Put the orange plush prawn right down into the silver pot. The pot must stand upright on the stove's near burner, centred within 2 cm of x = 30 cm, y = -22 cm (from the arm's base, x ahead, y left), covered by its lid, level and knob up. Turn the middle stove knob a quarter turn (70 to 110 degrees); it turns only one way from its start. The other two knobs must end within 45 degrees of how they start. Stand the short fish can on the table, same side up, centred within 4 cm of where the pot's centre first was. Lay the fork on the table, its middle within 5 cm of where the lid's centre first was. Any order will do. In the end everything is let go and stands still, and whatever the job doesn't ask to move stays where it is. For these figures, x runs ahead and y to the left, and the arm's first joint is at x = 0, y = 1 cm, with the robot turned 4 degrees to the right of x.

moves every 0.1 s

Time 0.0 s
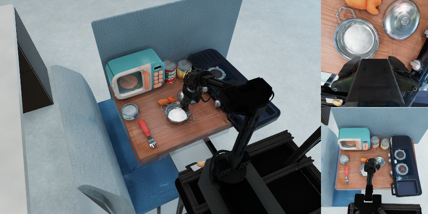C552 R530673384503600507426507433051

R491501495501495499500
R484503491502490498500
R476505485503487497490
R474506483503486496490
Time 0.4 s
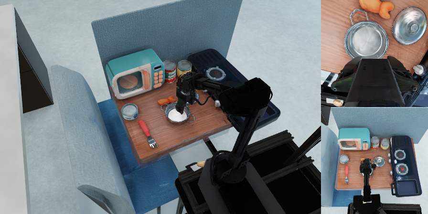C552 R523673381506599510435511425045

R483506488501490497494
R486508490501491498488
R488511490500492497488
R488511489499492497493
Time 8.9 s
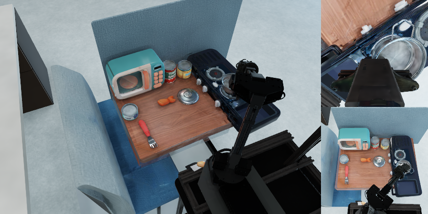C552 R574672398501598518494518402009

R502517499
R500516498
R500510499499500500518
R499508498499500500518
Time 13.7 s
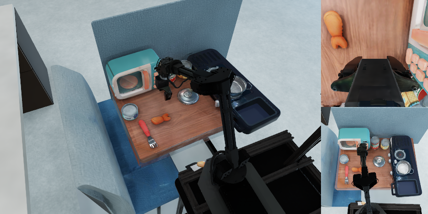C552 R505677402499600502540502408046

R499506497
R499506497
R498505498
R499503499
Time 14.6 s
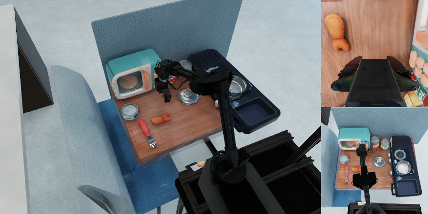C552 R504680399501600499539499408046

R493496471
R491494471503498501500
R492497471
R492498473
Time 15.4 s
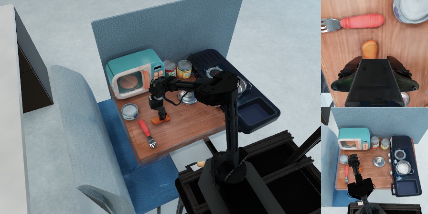C552 R499682379500600500539500408046

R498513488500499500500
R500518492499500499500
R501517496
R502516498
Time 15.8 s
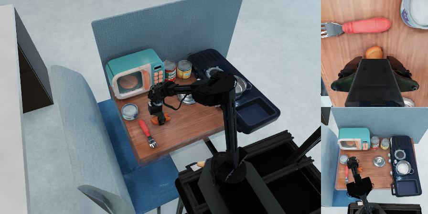C552 R498686377500600500539500408046

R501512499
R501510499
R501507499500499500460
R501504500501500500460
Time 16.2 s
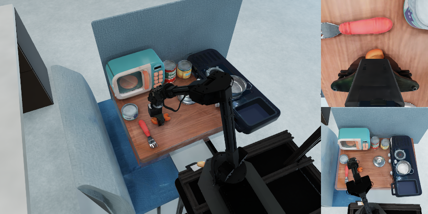C552 R498689377500600500539500408031

R502502500501500500468
R501501499500499500471
R501501499500499499471
R502501500500499499472
R499492501501500501490
R497483504502500502490
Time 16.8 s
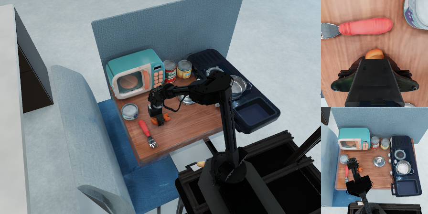C552 R498689377500600500539500408029

R498480504
R500479503
R500481503
R500484502
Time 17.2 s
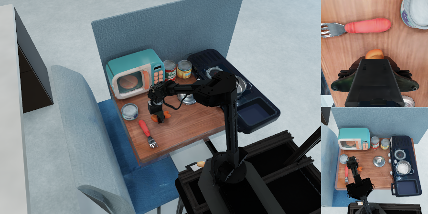C552 R498684376500600500539500408029

R500489502
R500493502
R500496502
R500496502
R500496502
R500496502
R500496502
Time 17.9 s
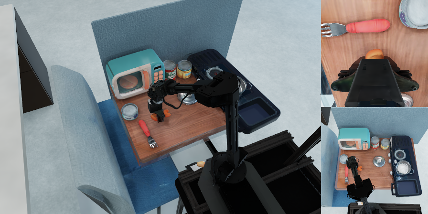C552 R498682377500600500539500408029

R500496502
R500497501
R500498501
R501498501
R500498501
R500498501
R500498501
R500498501
R501498501
R500498501
R500498501
R510492504
R519486506500501500490
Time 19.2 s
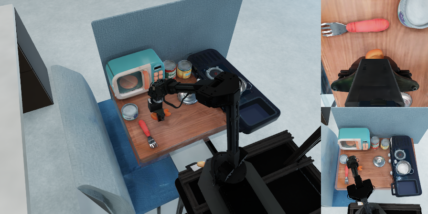C552 R499680377499600501539501408029

R528484511
R535486514
R530490512501501500490
R531491513
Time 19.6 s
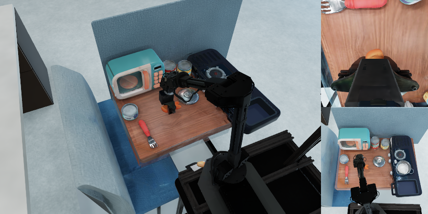C552 R509676382499600502539502408029

R534491513
R539490514500500500490
R527494509
R527493510
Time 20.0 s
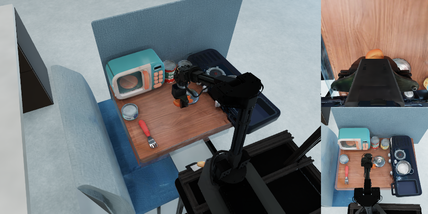C552 R521673387500600502541502409029

R531491512501500500490
R536489516
R526492511
R527495512
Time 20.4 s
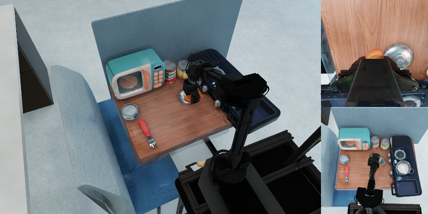C552 R531671391500600501541501409029

R533495513500499500490
R537495514499501500490
R538495514
R538493514499501500490
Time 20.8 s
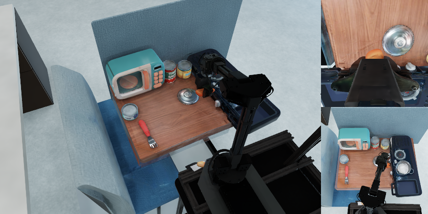C552 R543667396500600502543502410029

R534495512
R535495512
R536494513500500500490
R529496510
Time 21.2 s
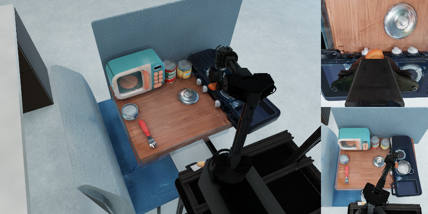C552 R555664401501600502544502410029

R530498510
R533497512
R536499512500501500490
R535503511
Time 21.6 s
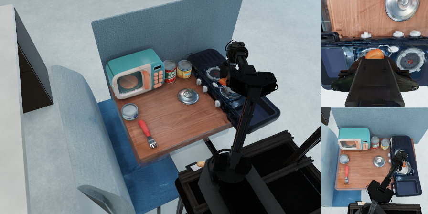C552 R566663406501600503544502410029

R528512508
R522519507500500500490
R511523502499499501490
R504524500
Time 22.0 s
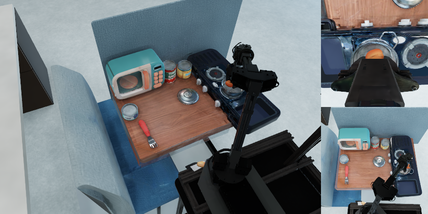C552 R573668408501600502544501410029

R500522499
R499520498
R498516498
R499513499
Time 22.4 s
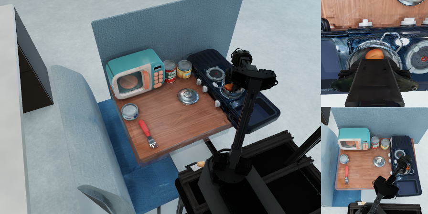C552 R573674408501600502544501410029

R500508499499499500514
R500505499500499500508
R500504499500499500506
R500503499
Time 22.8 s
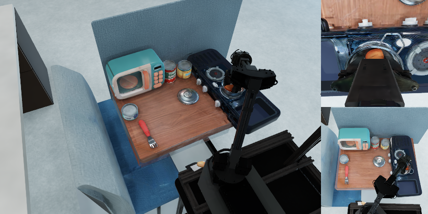C552 R573675408500600501544501410037

R502490501501500500500
R503478502502500499500
R495473503502499499500
R487469507502498499500
R475479511501497499492
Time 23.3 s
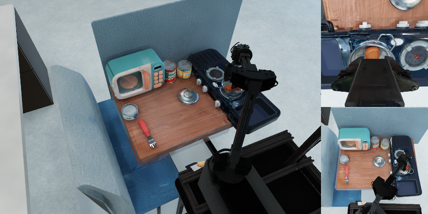C552 R570667409500600501545501411035

R466491513500497500492
R468498510499497500500
R469500510499498500491
R466502511499498500492
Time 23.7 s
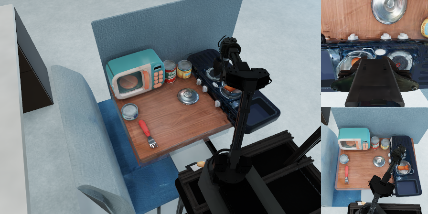C552 R558664414500600503546502411024

R472503510499498499495
R472509510499498499493
R472514510500498500493
R480512507
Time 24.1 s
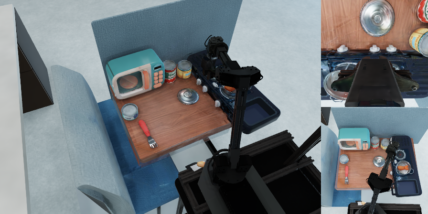C552 R548667417500600501548501412015

R485515505500498499494
R488517505500499499494
R490517504
R494515503
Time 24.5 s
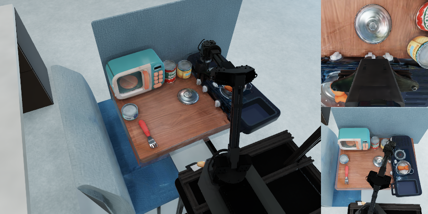C552 R543672418500600501549501413009

R497514501
R498513500
R499512500
R499511499
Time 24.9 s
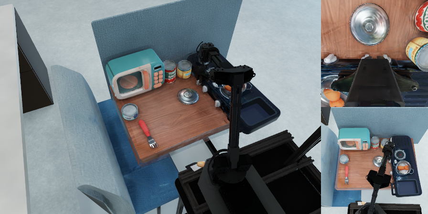C552 R543675419500600502549502413009

R500510498
R500510499
R500511499
R500510499
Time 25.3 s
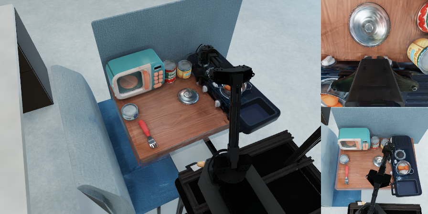C552 R542677419500600502549502413009

R500507499
R500505499
R500504499
R501504499
R501503499
R501503499
R501503500
R501503500
R501503499
R501503499
R501504500
R501504500
R501503499
R501503499
R501503500
R507505500499501500500
R513506501
R514509501
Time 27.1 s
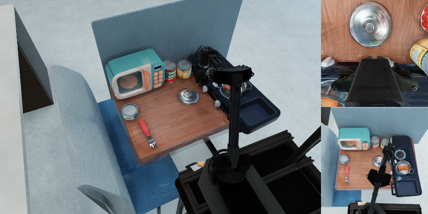C552 R543679419500600501548501412009

R513510501
R509512501
R505514500500501500500
R504514498
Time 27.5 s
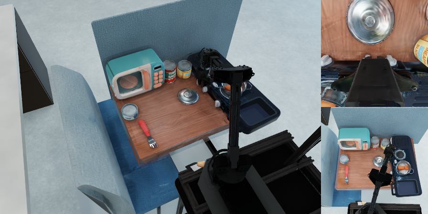C552 R546682420500600502547502412009

R504514496
R506508493
R508502490499500500500
R509502487
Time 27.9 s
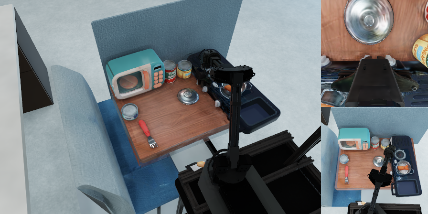C552 R546682420499600506548505412008

R510503486
R510505487
R509506488
R507506492
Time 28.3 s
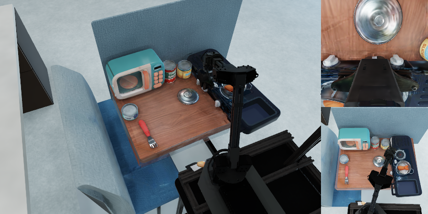C552 R548682416500600504548504412008

R505505494
R505497495
R506488497
R492484495499503499500
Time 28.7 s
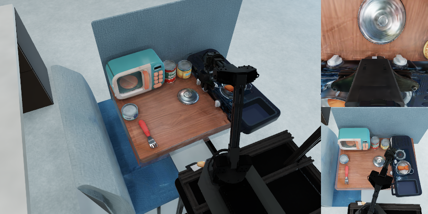C552 R548681415500600501546501411008

R477485494500506499500
R469488493501510499517
R469494492500511499517
R478498493499508500510
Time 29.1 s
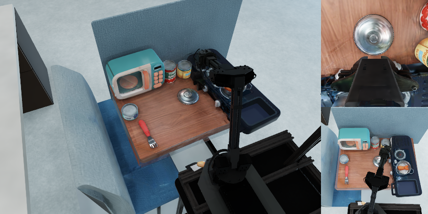C552 R539678413500600502531502405024

R483499494499506500507
R485499495500507500507
R487499496500506499500
R490499497500503499500
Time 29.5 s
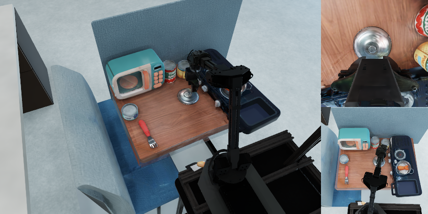C552 R533678412500600501522501402031

R493502497500502500500
R495504497
R496505497499501499500
R495506496
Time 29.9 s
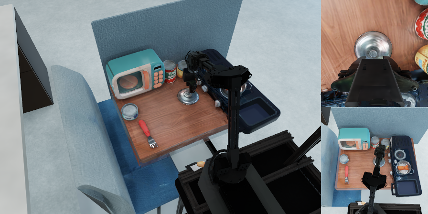C552 R531678411500600501520501402031

R495507497499501499500
R497505498
R500504498
R501504499
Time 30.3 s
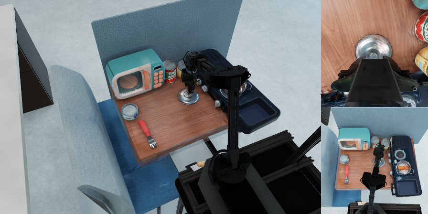C552 R530678410500600500519500402031

R500503499
R501503499
R501503499
R501503499
R501503499
R501503499
R500503499
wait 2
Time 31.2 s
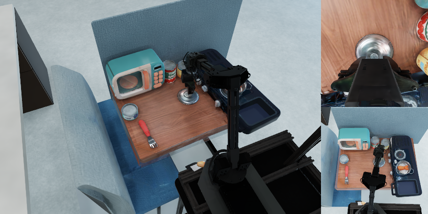C552 R530679410500600500519500402031

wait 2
R501507501
R502514501501502500500
R501517499
R501515498
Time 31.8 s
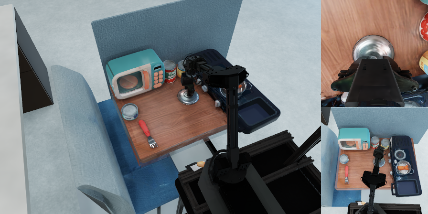C552 R530684410500600501518501402031

R500511499
R500509499499500501500
R499505500499499501469
R499503500500499500469
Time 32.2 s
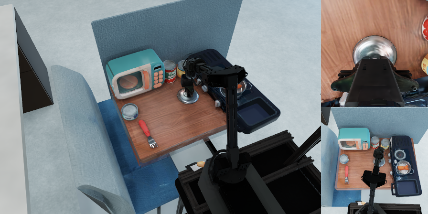C552 R530685411500600502517502402017

R500503500500500500482
R500504499499500500484
R500504499499499500484
R500504499499500500484
R500493501500500501490
R500483503502500501490
R501479503
R502478502
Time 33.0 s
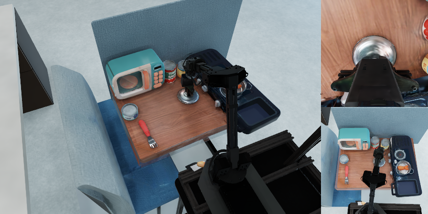C552 R531684410500600500517500402016

R501478503
R501479504
R501486502
R500490502
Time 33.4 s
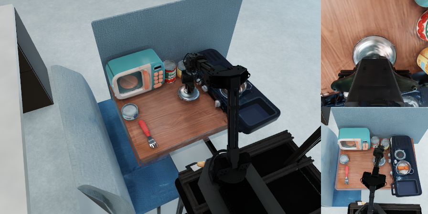C552 R530680410500600501517501402016

R500493502
R501493502
R501493502
R500493502
R500493502
R501493502
R501493502
R500493502
R500493502
R501493502
R501493502
R503484502501502500490
R505474502501504500490
R512461502502509501490
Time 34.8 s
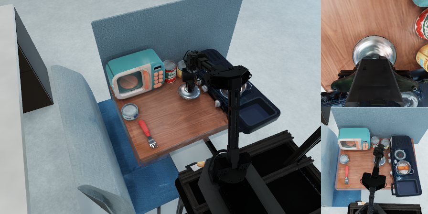C552 R531675410501600499514499401016

R520453502503514501490
R529458502503516501490
R534467502503515501490
R532476501501513501490
